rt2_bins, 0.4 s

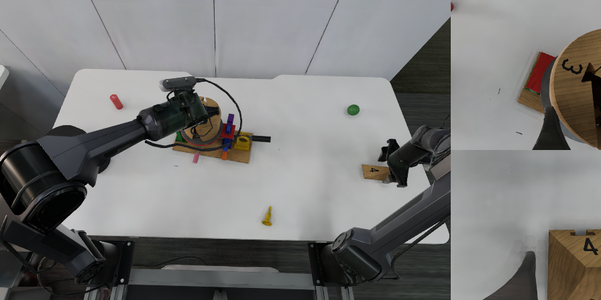R 279 -575 23, 0 -10 -99, -99 11 -1, 75. L 366 104 211, 50 18 -85, 25 -97 -5, 48. Camera -12 3 765, 44 -2 -90, 0 -100 2

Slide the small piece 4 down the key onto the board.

0 128 128 127 127 127 128 170 128 128 128 128 128 128 130
